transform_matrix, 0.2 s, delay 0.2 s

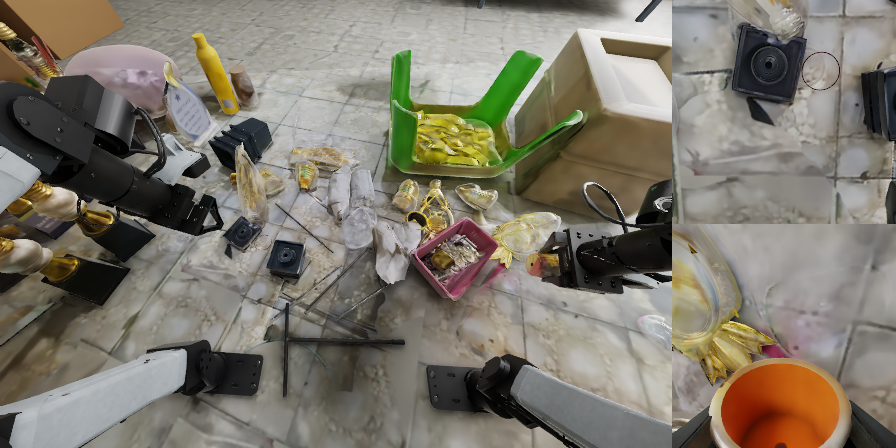R 221 -408 107, 20 -3 -98, -97 13 -20, 54. L 256 291 197, 23 -6 -97, -26 -97 0, 97. Camera 53 4 541, 50 5 -87, 5 -100 -2
right matrix: -0.136 -0.970 0.201 0.221 -0.991 0.133 -0.028 -0.408 0.001 -0.203 -0.979 0.107; gripper: 0.054
left matrix: 0.937 -0.260 0.234 0.256 -0.252 -0.966 -0.064 0.291 0.242 0.001 -0.970 0.197; gripper: 0.097

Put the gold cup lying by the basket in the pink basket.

right matrix: -0.135 -0.971 0.198 0.219 -0.991 0.132 -0.027 -0.408 0.000 -0.200 -0.980 0.109; gripper: 0.051
left matrix: 0.936 -0.262 0.233 0.256 -0.252 -0.965 -0.072 0.291 0.244 0.008 -0.970 0.198; gripper: 0.098
